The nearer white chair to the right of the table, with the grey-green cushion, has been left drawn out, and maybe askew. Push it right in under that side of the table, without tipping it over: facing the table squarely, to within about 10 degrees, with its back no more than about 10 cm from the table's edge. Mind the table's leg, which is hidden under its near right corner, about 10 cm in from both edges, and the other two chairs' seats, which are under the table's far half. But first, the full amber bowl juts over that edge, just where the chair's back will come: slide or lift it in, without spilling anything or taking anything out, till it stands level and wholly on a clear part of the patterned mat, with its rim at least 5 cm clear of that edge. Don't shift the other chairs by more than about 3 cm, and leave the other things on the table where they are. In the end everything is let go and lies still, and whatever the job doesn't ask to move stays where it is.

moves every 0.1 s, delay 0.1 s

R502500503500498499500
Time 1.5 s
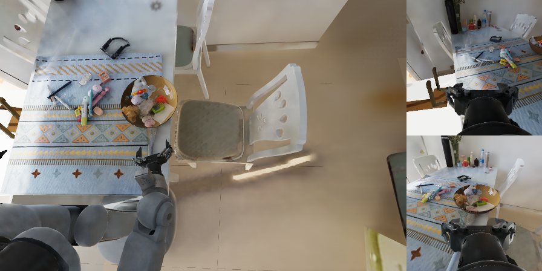C575 R440683293477559578596499529103e438645145 L276688287518560578598498479102e271635142

R504500506499496498500
R510500513499493495500
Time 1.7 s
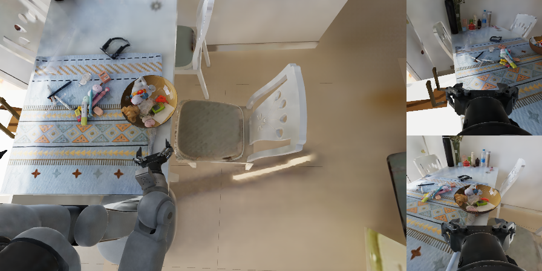C575 R440683294476559577595498532103e442645147 L276688287518560578598498479102e271635142

R514500518499489494500e554491523
R518501523498486492500e567484533
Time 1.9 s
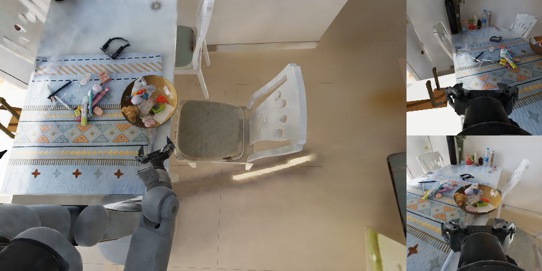C575 R442683297472561574592495539103e452644152 L276688287518560578598498479102e271635142

R522502526497484490500
R522500528498484490500
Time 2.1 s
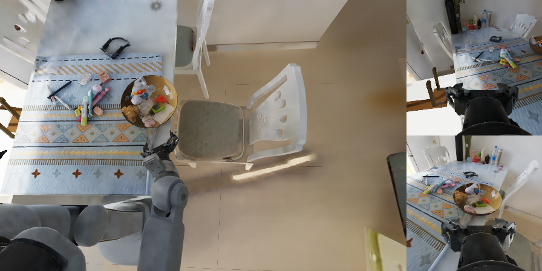C575 R445683302467565569586490550103e465641159 L276688287518560578598498479102e271635142

R523500529498484490500
R521502528497484490500e551468549
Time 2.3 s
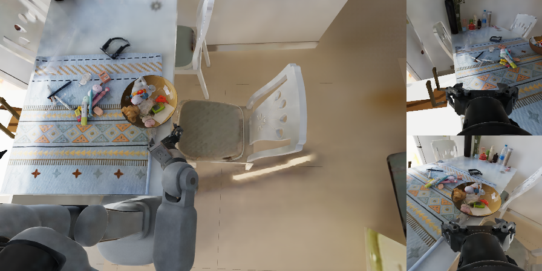C575 R449683307464568564578485561103e477636169 L276688287518560578598498479102e271635142

R523502528498484489500e546463550
R522502527497483490500
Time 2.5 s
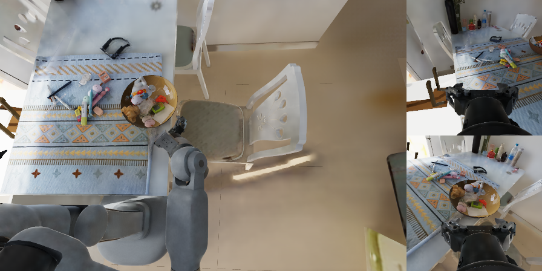C575 R453683313462571559569480570103e486629179 L276688287518560578598498479102e271635142

R522503527497484490500
R523502528497485490500
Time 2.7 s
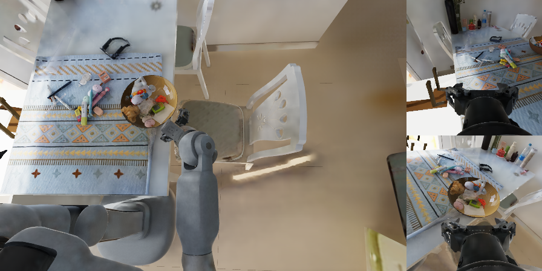C575 R457683319460575552558476578103e493621190 L276688287518560578598498479102e271635142

R523502527497484490500
R525502527497484489500
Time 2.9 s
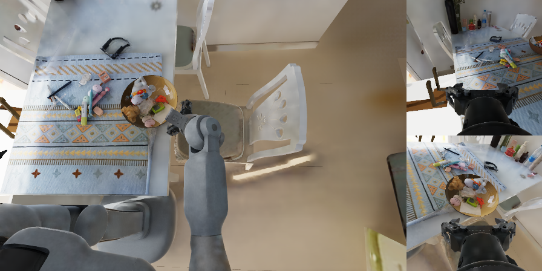C575 R460683324458578546546475585103e499607202 L276688287518560578598498479102e271635142

R527503527497485489500
R529506524496485487500
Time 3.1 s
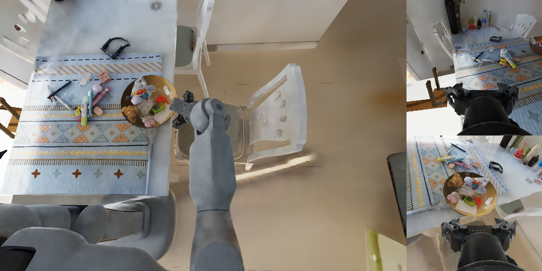C575 R464682331457581541534473590103e499588218 L276688287518560578598498479102e271635142

R528509522495484486500
R517508525496484489500
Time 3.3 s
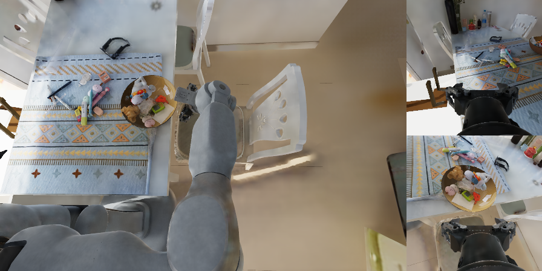C575 R469684334461586533520473594103e496575233 L276688287518560578598498479102e271635142

R511506528497484490500
R502509527497484490500
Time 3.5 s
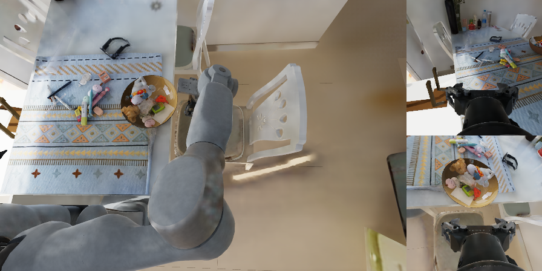C575 R471685340463589526506475597103e491571245 L276688287518560578598498479102e271635142

R496510528498484489500
R492511528498483489500
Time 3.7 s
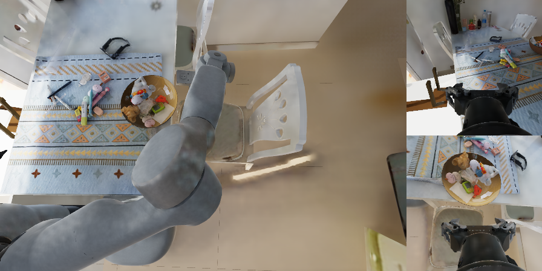C575 R470687345467592520493476597103e485571255 L276688287518560578598498479102e271635142

R490511527498484490500
R490512527497484490500
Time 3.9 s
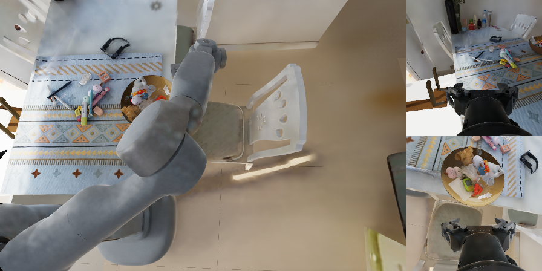C575 R468689351472595515480479596103e479571265 L276688287518560578598498479102e271635142

R490511527497484490500
R490511529498484490500
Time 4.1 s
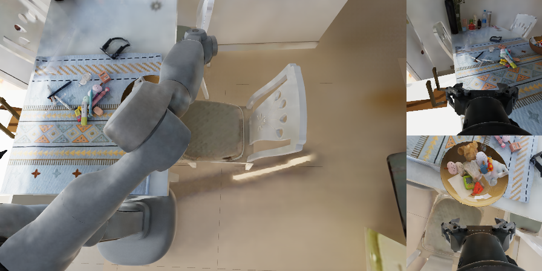C575 R466692356477597509467483593103e473574273 L276688287518560578598498479102e271635142

R490511528498483491500e470524532
R494506518499490495500e485518516
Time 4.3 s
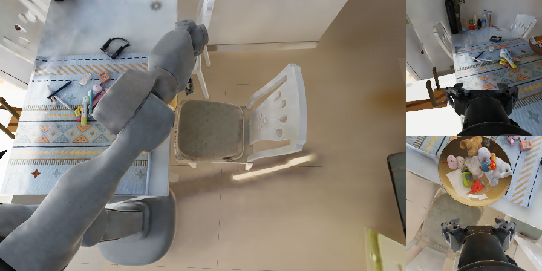C575 R464694361484599504453488588103e467577279 L276688287518560578598498479102e271635142

R494505517500493496500
R496506516499491494500
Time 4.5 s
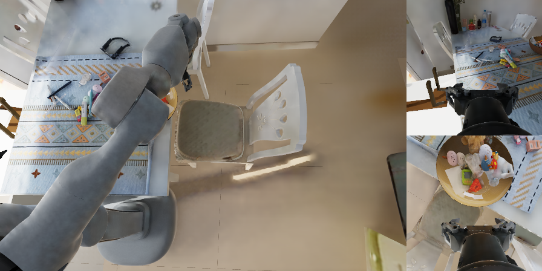C575 R464695363486599504449490586103e463581283 L276688287518560578598498479102e271635142

R490507517499490494500
R496504511500494496500
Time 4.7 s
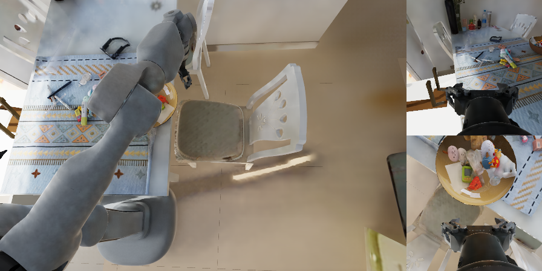C575 R461697367490599502442493581103e459583286 L276688287518560578598498479102e271635142

R498503509500496497500e493514506
R498503509499495497500e492516506
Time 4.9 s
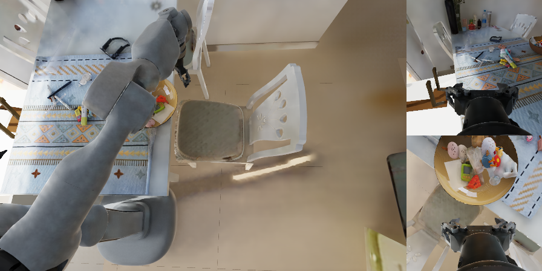C575 R462697368493600501440495580103e457586288 L276688287518560578598498479102e271635142

R492503510499495499500
R496502508500496498500
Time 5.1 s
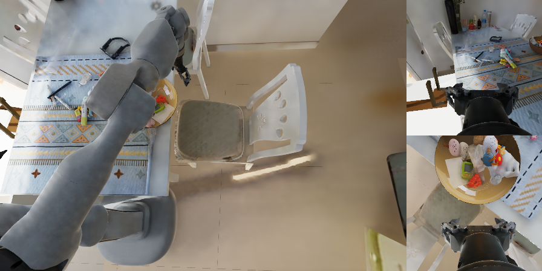C575 R460698370494600499436497577103e455589289 L276688287518560578598498479102e271635142

R498502507500497498500
R498502505
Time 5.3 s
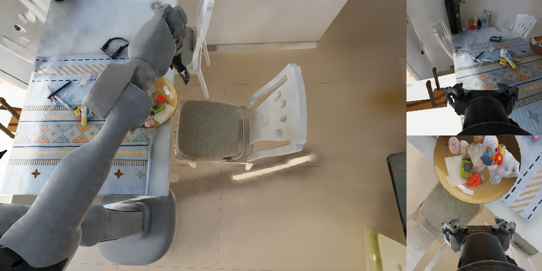C575 R460698371496600499435498576103e453590290 L276688287518560578598498479102e271635142

R497502505500498499500
R497502506500497499500
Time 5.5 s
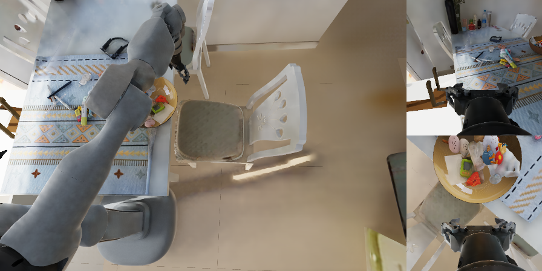C575 R460698372498600499433499575103e453593291 L276688287518560578598498479102e271635142

R495502505500497500500
R495502503
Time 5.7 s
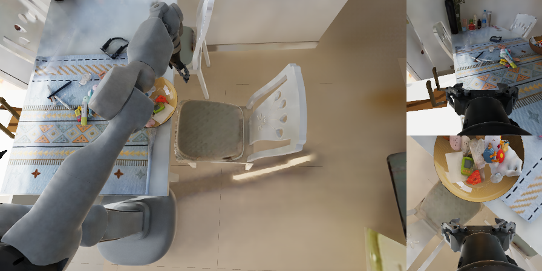C575 R460699373499600499432500573103e453595291 L276688287518560578598498479102e271635142

R497500502
hold
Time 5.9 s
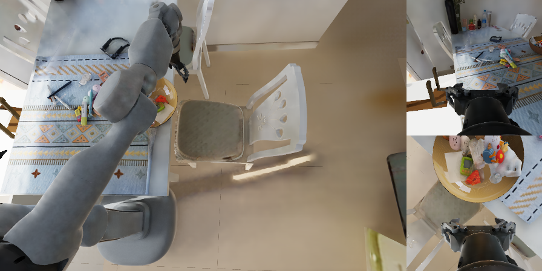C575 R459699373499600499431500573103e454597290 L276688287518560578598498479102e271635142

hold
Re498496501
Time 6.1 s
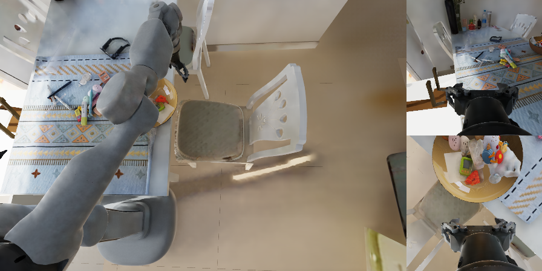C575 R459699373498600499432499573103e454598290 L276688287518560578598498479102e271635142

Re498495501
Re497495502
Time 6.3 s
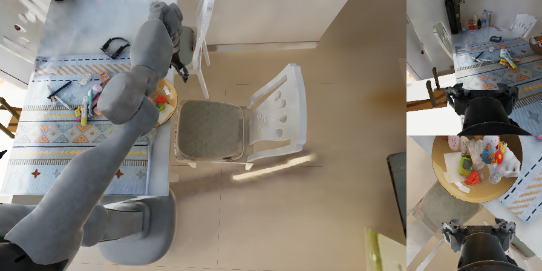C575 R459699373498600499432499573103e454599290 L276688287518560578598498479102e271635142

Re497495502
Re497494502
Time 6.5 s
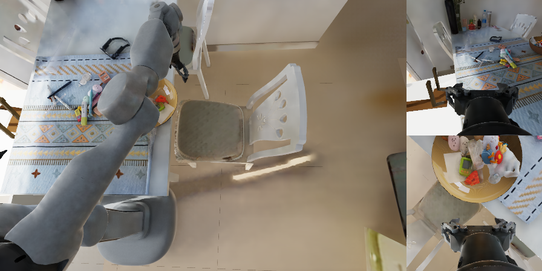C575 R459699373498600499432499573103e454599290 L276688287518560578598498479102e271635142

Re497494502
Re497493502
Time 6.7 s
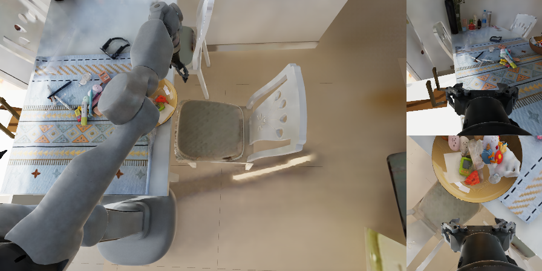C575 R459699373498600499432499573103e454599290 L276688287518560578598498479102e271635142

Re497493502
R498501498
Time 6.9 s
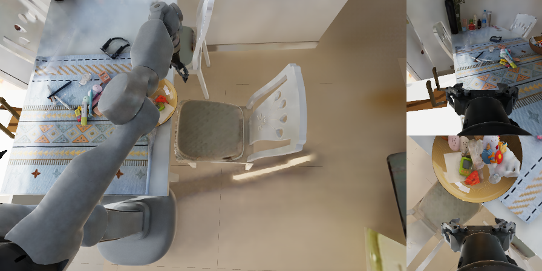C575 R459699373498600499432499573103e455599290 L276688287518560578598498479102e271635142

R496503497
R490506493
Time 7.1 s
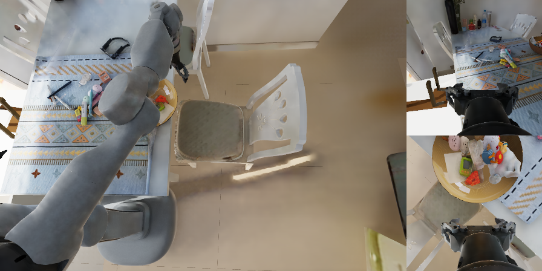C575 R459700373498600499432499573103e455599289 L276688287518560578598498479102e271635142

R485508491
R482509487500498500500
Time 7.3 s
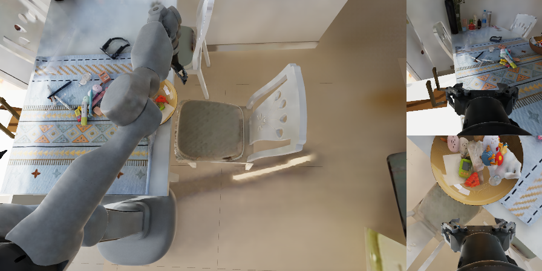C575 R456701371498600499432499573103e457598288 L276688287518560578598498479102e271635142

R481509486
R481506485e508486495
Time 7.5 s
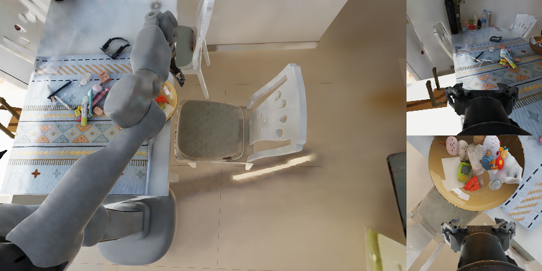C575 R452703368498600499432499573103e460596287 L276688287518560578598498479102e271635142

R483503485e507485496
R484500483
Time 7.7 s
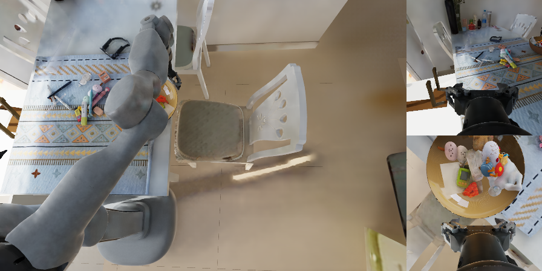C575 R449704366498600499431499573103e462594286 L276688287518560578598498479102e271635142

R482500482
R475500479499498502500
